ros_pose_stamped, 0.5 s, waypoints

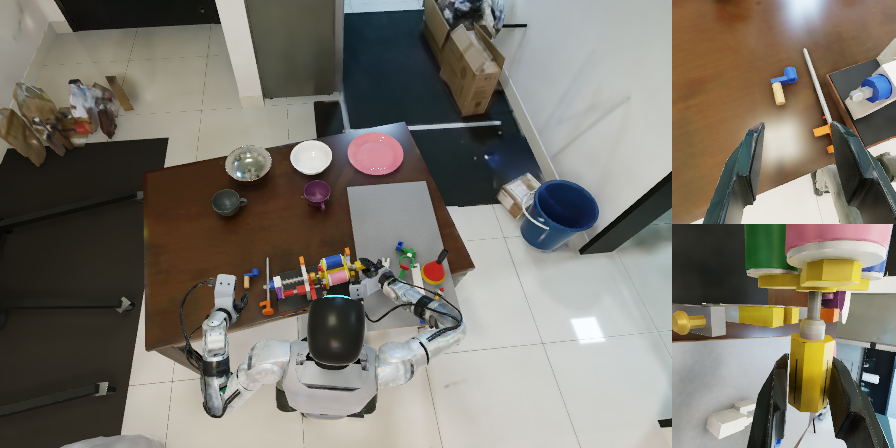R 348 -70 109, 66 60 -45, 46 15 87, 27. L 208 293 151, 79 -7 -61, -8 -100 1, 49. Camera -181 -16 1235, 51 3 -86, 7 -100 0
right_pose: {position: {x: 0.3481, y: -0.0696, z: 0.1086}, orientation: {x: 0.419, y: 0.741, z: 0.499, w: 0.162}}
right_gripper: {position: 0.0268}
left_pose: {position: {x: 0.2083, y: 0.2928, z: 0.1510}, orientation: {x: 0.896, y: -0.035, z: 0.441, w: 0.021}}
left_gripper: {position: 0.0492}

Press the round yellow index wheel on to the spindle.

right_pose: {position: {x: 0.3491, y: -0.0787, z: 0.1015}, orientation: {x: 0.436, y: 0.738, z: 0.486, w: 0.169}}
right_gripper: {position: 0.0158}
left_pose: {position: {x: 0.2075, y: 0.2974, z: 0.1499}, orientation: {x: 0.900, y: -0.026, z: 0.436, w: 0.013}}
left_gripper: {position: 0.0501}
